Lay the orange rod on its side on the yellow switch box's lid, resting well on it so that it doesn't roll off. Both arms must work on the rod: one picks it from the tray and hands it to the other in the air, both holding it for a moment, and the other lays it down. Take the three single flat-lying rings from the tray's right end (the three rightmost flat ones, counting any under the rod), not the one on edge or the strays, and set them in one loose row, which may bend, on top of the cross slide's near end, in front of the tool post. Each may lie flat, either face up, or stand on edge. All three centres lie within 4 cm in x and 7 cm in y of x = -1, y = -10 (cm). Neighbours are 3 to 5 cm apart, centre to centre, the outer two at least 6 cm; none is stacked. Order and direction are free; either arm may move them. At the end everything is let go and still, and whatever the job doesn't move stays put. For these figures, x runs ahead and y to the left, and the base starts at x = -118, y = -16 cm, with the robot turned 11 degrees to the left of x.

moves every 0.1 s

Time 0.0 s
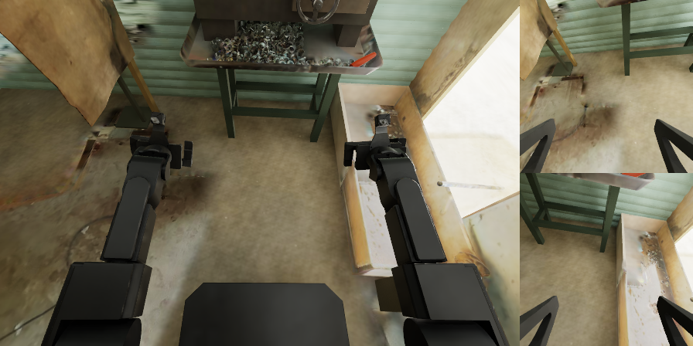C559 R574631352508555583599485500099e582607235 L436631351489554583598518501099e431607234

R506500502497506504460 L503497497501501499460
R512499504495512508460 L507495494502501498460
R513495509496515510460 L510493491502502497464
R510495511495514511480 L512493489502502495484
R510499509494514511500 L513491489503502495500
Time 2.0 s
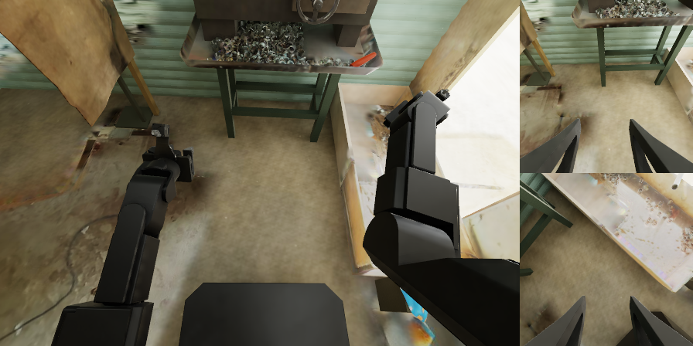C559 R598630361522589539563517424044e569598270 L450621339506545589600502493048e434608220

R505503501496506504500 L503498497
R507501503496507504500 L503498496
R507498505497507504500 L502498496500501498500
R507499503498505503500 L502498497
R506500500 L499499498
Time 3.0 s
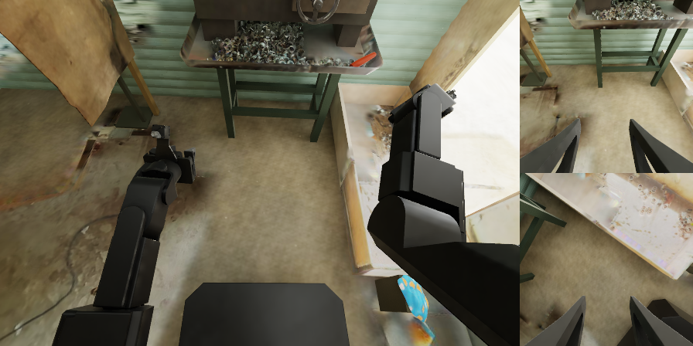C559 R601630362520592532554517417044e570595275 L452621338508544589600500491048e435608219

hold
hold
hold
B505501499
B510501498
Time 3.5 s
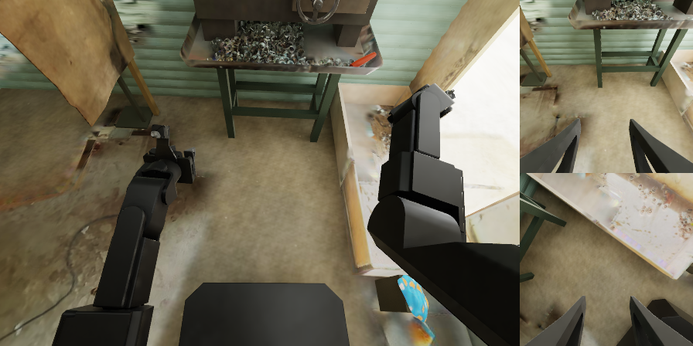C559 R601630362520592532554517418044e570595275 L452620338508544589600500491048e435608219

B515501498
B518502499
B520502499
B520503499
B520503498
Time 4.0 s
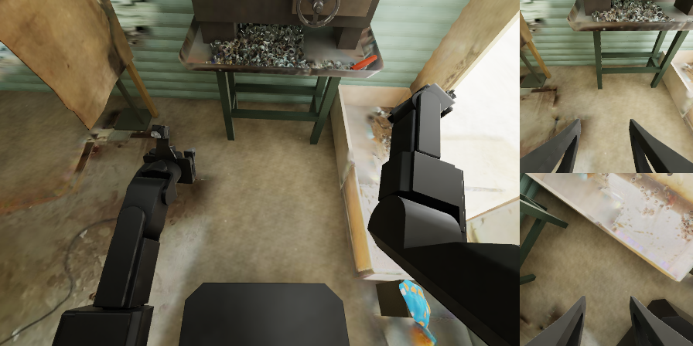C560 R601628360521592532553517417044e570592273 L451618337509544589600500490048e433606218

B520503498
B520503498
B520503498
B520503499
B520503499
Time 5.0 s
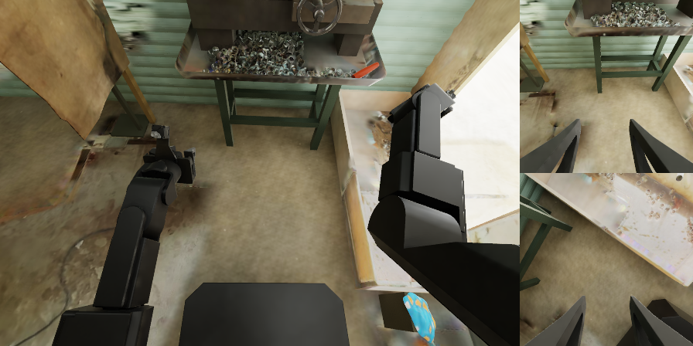C560 R601629360520592532554517418044e571594272 L452619335508544589600500491048e435607216

B520503498
B520503498
B520503499
B520503499
B519503498
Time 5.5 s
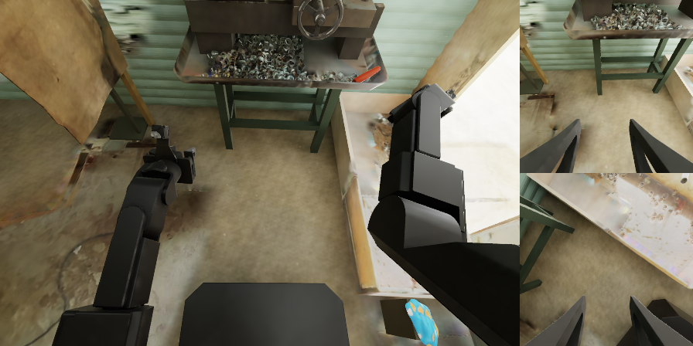C560 R602631362520592532554517417044e572595274 L453621338508544589600500491048e436609219

B519503498
B519503498
B520503499
B520503499
B520503498
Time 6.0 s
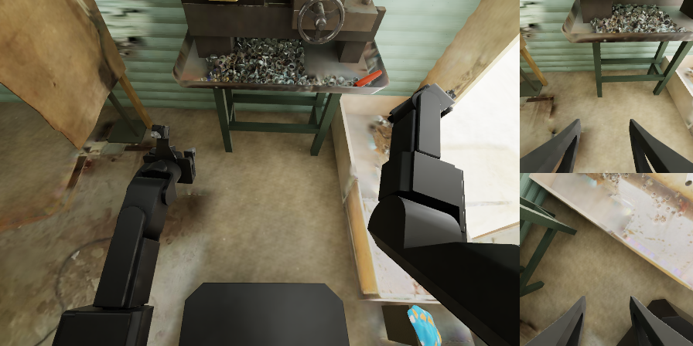C559 R606631363520592532554517417044e576596276 L457622339508544589600500491048e440609220

B520503498
B520503498
B520503498
B520503499
B520503499
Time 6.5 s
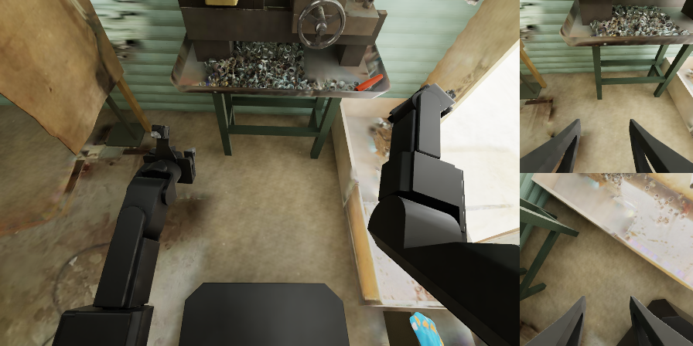C560 R602629360521592532552517417044e570593273 L452619338510544589599500489048e433607219

B520503498
B520503498
B520503499
B520503499
B520503498
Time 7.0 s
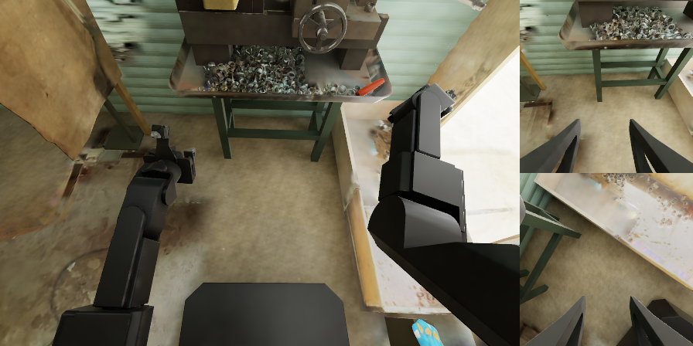C560 R601633361521592532553517417044e570597274 L452623338509544589600500491048e434611219

B520503498
B520503498
B520503498
B520503499
B520503499
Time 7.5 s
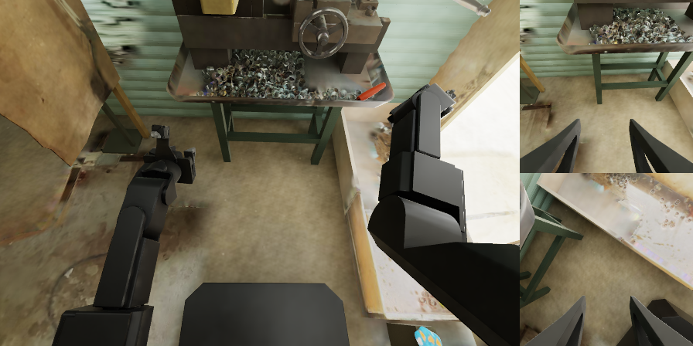C559 R602628362521592532552517417044e570593276 L452619341509544589599500490048e433606222

B520503499
B520503498
B520503498
B519503498
B519503498
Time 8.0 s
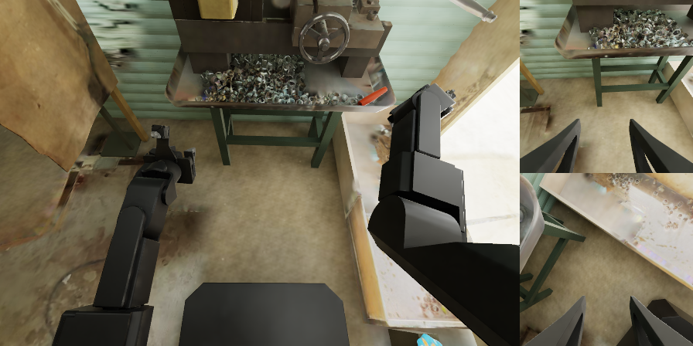C560 R599630357521592532553517417044e568594270 L449620335509544589600500490048e432608216

B519503499
B520503499
B520503499
B520503498
B520503498
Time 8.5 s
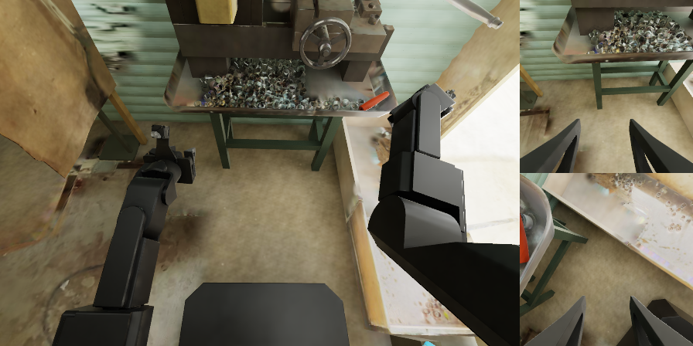C560 R603631361521592532553517417044e572595274 L453621338509544589600500490048e436609219

B520503498
B520503498
B520503499
B520503499
B520503499
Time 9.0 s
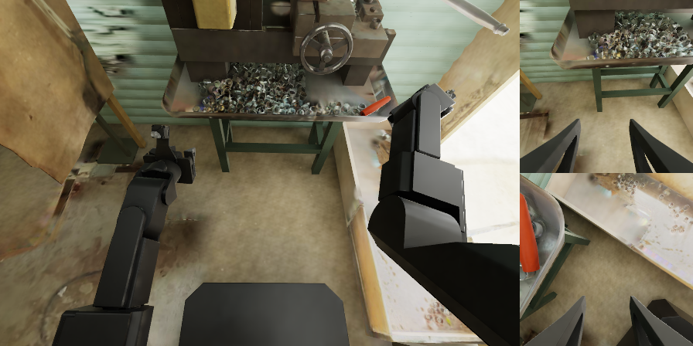C559 R606631364520592532554517417044e576596276 L457621340508544589600500491048e440609221

B520503498
B520503498
B520503498
B520503499
B520503499
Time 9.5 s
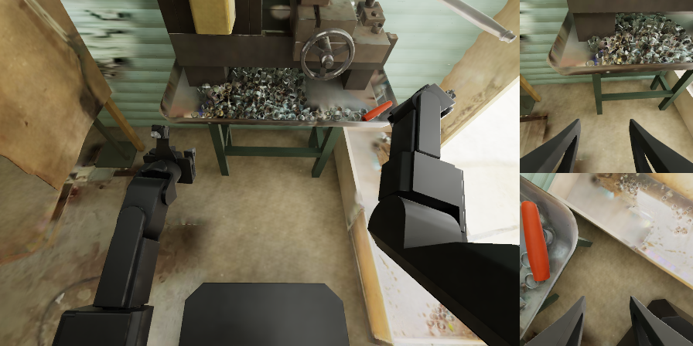C560 R608633362520592532553517417044e577598275 L458624339509544589600500491048e440611220

B520503498
B520503498
B519503498
B519503498
B519503499
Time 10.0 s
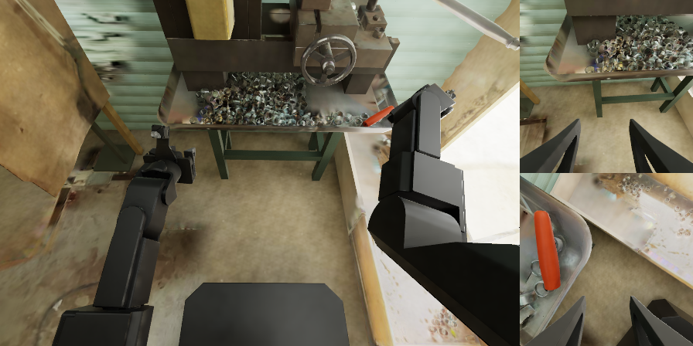C560 R603632363520592533555517418044e574597275 L454622338507544590600500492048e438610218

B520503499
B520503499
B520503498
B520503498
B520503498
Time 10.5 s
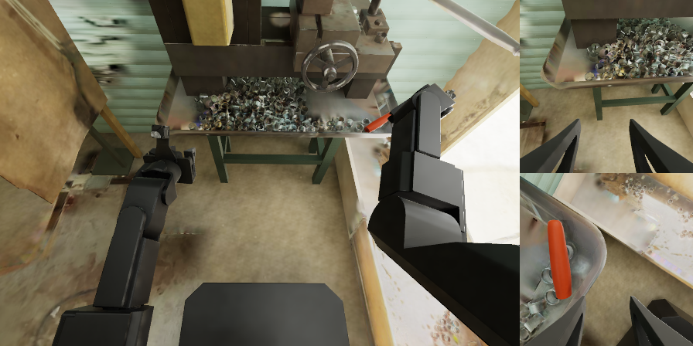C561 R604629355521592532552517417044e572594268 L454620333509544589599500490048e436607214

B520503499
B520503499
B520503499
B520503498
B520503498
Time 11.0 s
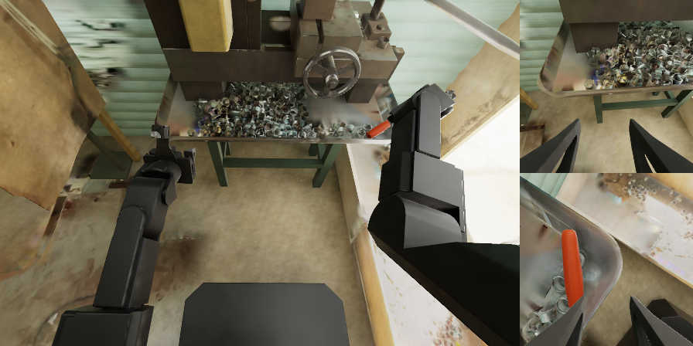C560 R607631362521592532553517417044e576595275 L458621340509544589599500490048e439609221

B520503498
B520503498
B520503499
B520503499
B520503499
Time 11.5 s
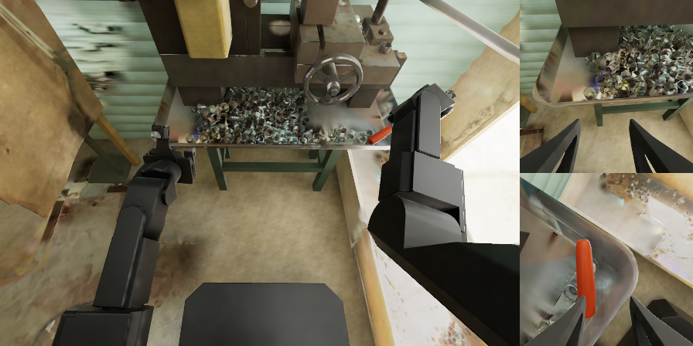C560 R604631360520592532554517417044e573596272 L455622336508544589600500491048e437609217

B519503498
B519503498
B519503498
B520503498
B520503499
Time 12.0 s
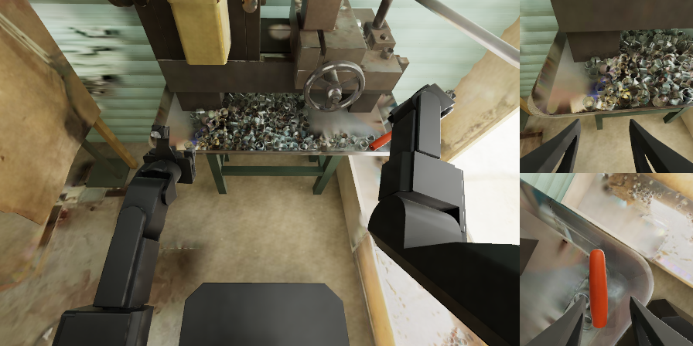C560 R605626364521592532553517417044e574590276 L455616341509544589600500490048e437604222

B515503499
B510503499
B505502500
hold
hold
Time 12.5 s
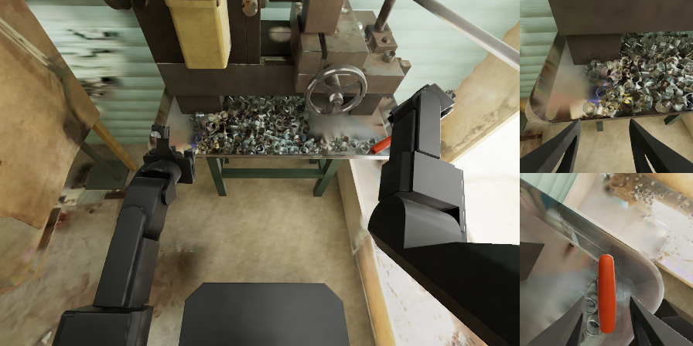C560 R605630360521592532552517416044e573594273 L455620339510544589599500489048e436608220

hold
R498509502500499500500
R497516504
R495517501499498501500
R496515501
R500512502
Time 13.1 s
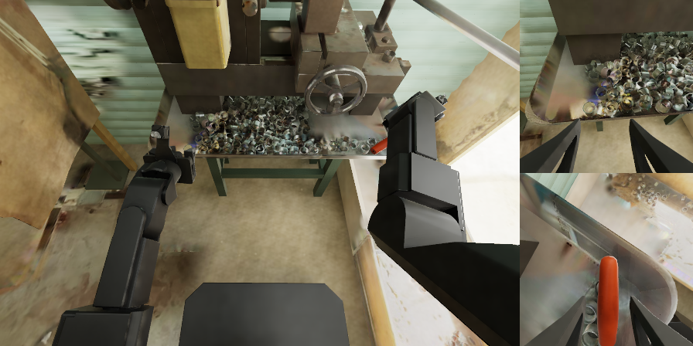C560 R604636361521592533555517418044e573594273 L455620339510544589599500489048e436608220

R500512501
R501507503
R501501505
R502500505
R503502505
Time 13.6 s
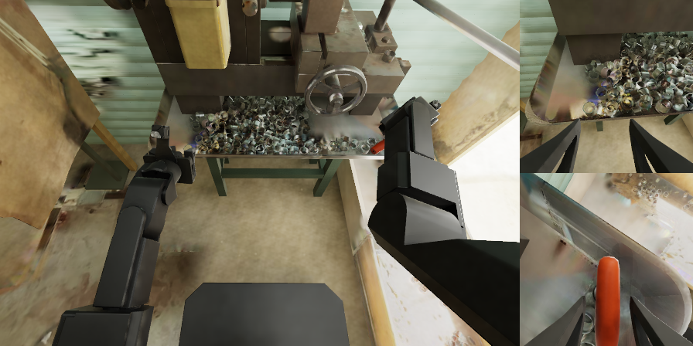C560 R604640362520592532555516418044e573594274 L455620339510544589599500489048e436608220

R504504504
R504503503
R503500502
R502498502
R502497503
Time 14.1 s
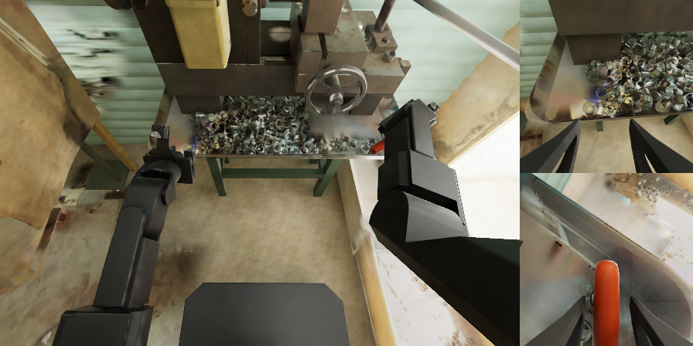C560 R604642362520593532555516418044e573593275 L455620339510544589599500489048e436608220

R502497503
R502496503
R502496503
R502496502
R501498501
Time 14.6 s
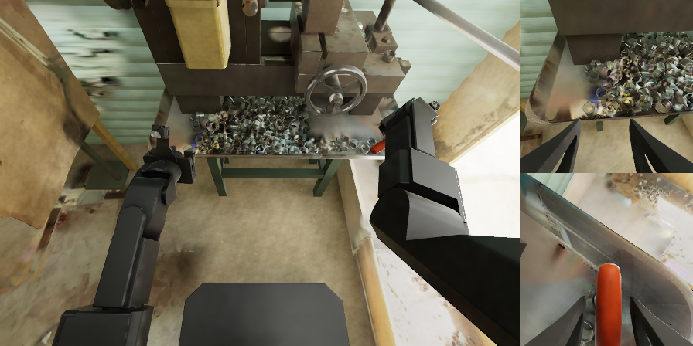C560 R605641363520593532554517418044e573593275 L455620339510544589599500489048e436608220

hold
hold
hold
R500499500500500500467
R500499500500500500467
R500499500500500500480
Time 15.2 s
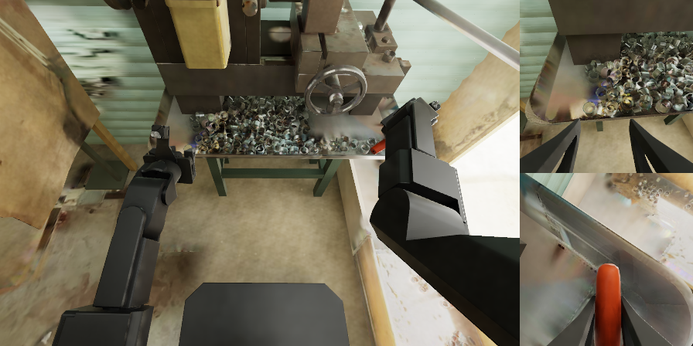C560 R605641363520593532554517418024e573593275 L455620339510544589599500489048e436608220

R501499500500500500488
R500499501500500500488
R500499500500500500488
R500489499 L513497492500504500500
R500479497 L526495485500508501500
R500470495503500499490 L535493480500510501500
R497469492504499499490 L539494480499511500500
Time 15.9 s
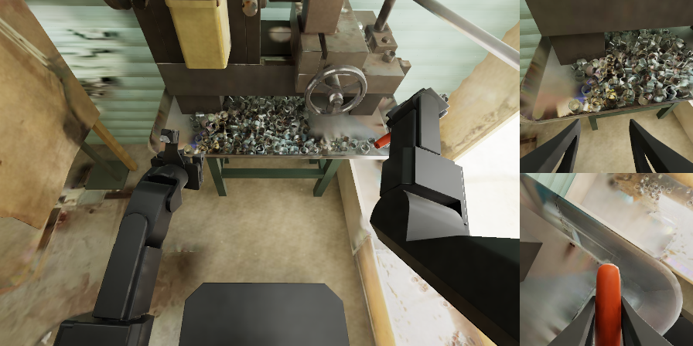C560 R604633362517593533553519418024e573593274 L463619334517545588598500480048e436608217

R495474486504499500490 L537492482500511500500
R494488490 L524494489501507500500
R489490486504498501490 L526496488500506500500
R480490478505497504490 L533496486499509501500
R475491471507497506490 L543494483499511500500
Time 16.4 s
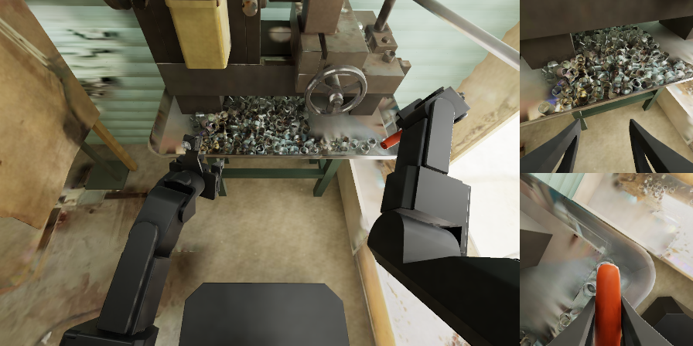C560 R602626354512592538553527420024e572598266 L476617328529546584594501467048e436607215

R478495479505498505490 L530495488500507500500
R480493481506498505490 L530495489500508499500
R478492477507498507490 L535496488500510500500
R475492471508498508490e491515464 L541495486500511500500
R479499476505498506490e497511470 L531495490500507500500
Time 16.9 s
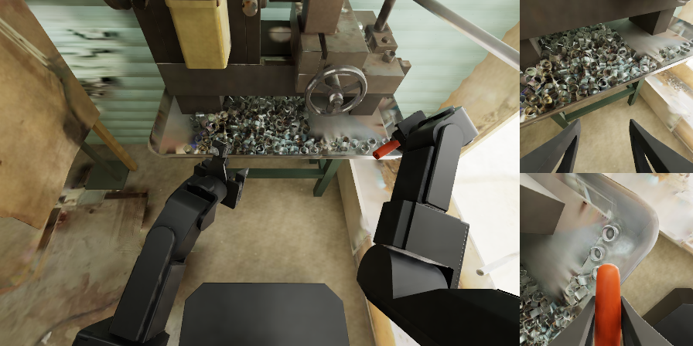C560 R592623344500588548552541425024e567605254 L491615323541546579589501454048e439608216

R481496479505498503490 L531494492500507500500
R473491481507497506490 L535494491500509500500
R467488478509497508490 L542492490500511500500
R473497480505498507490e497506472 L530492495501508500500
R476498481504499506490e502505474 L530492497502508500500
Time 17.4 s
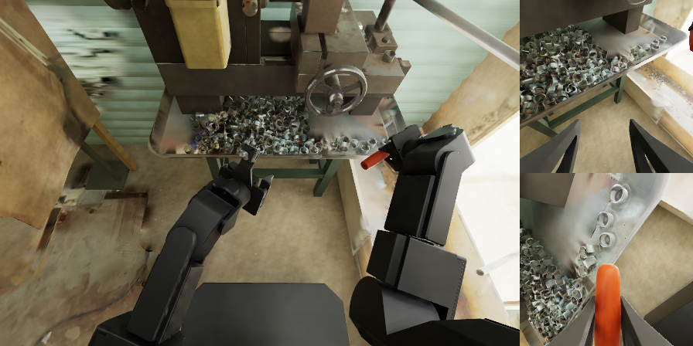C560 R581621336488582556548555431024e563608242 L505614318550548572582501442048e442609218

R475492484506496504490 L535495495500509501500
R469490482508497507490 L543494493500510500500
R472495485506498506490e496503477 L532497496500507499500
R471496486505498506490e500502478 L530501495499508500500
R474493487505496503490 L533502495499509501500
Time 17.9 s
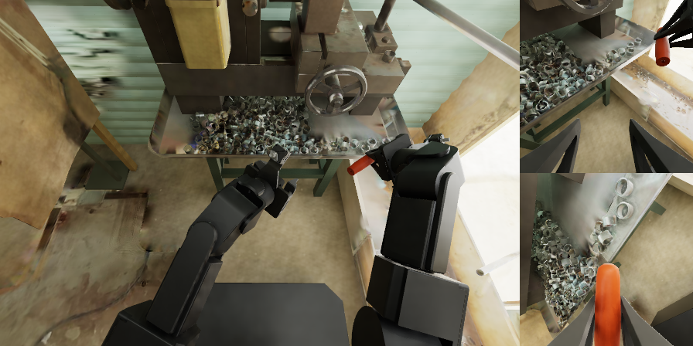C560 R570618331478574564545566439024e562610233 L520612315560548565573501432048e447610223

R473492488505497505490 L538498495499509501500
R476495491504498505490e498501485 L527499496499506500500e503500518
R477497491503498505490e503500486 L521500497500505500500e498499517
R482497490502497502490 L518503496500506502500
R486496491503498502490 L516504497499505502500
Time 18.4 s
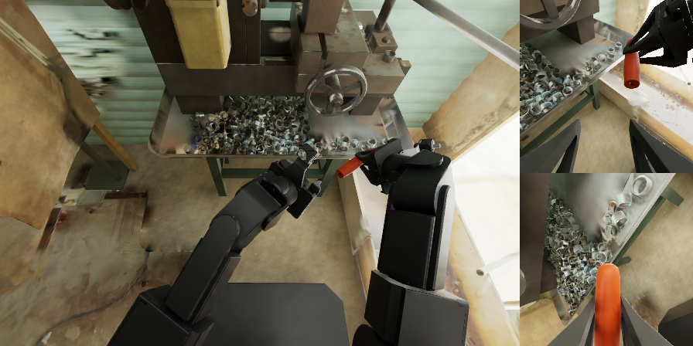C560 R562616329472568568542572445024e562610228 L531611314565548558566501425048e449610230

R485496493503498502490 L516502497499505501500
R485499493501499503490e503500490 L514501497499504500500
R484498494501499503490e506500491 L514500497499503500500
R488498493501497500490 L513501497499503500500e498498512
R492497493502499501490 L513500498500503500500e497498514
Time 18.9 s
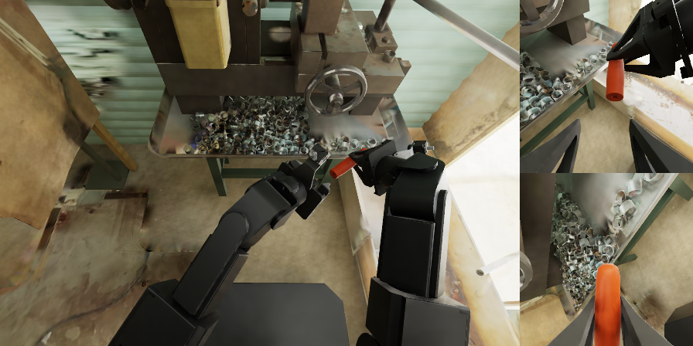C560 R558615328470565570540575447024e562610226 L536610312568548555563499423048e450610233

R490498493 L511500498501504501500
R489499492501499502490e505499491 L506505498500503502500
R488499494501498502490e505499493 L505505498
R494500493 L503504499
R499500495 L502503499
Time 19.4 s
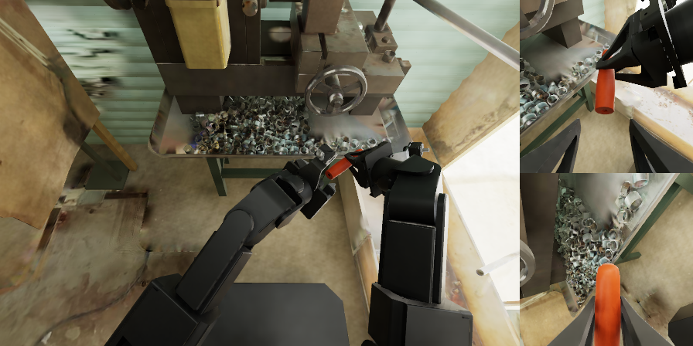C560 R555615327467563570538577449024e563610224 L538610312569548554562500421048e450610235

R499499495 L502503499
R499499495 L502503499
R499499495 L502503499
R498500496 L501502500
R498500498
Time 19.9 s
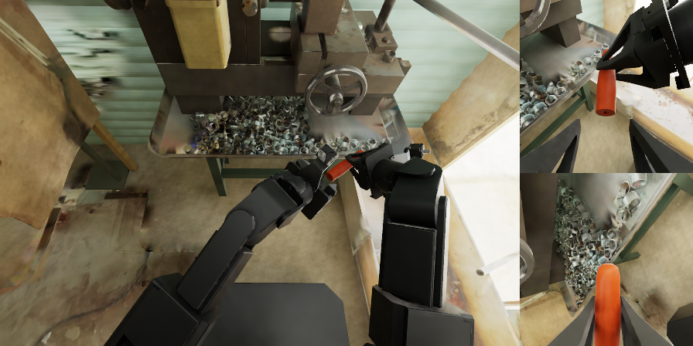C560 R555615326468563570539577449024e563610223 L539611312569549553561500421048e450610235

hold
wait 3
L507503505
L513504510
L514504511499501500500
L515500508e506497516
